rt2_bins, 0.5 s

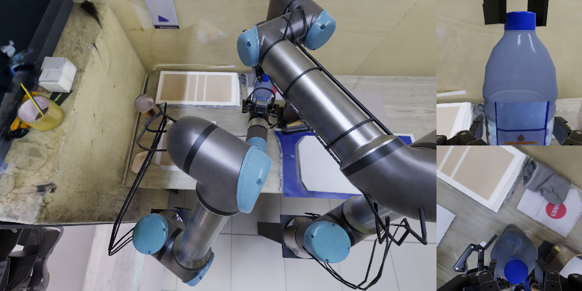R 568 -98 274, -6 -2 -100, 53 -85 -1, 51. L 554 -102 150, 93 -16 -35, -15 -99 4, 88. Camera 51 46 894, 35 4 -94, 4 -100 -2

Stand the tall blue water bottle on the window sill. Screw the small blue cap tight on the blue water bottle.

0 128 128 128 128 130 128 222 128 128 128 128 128 128 121
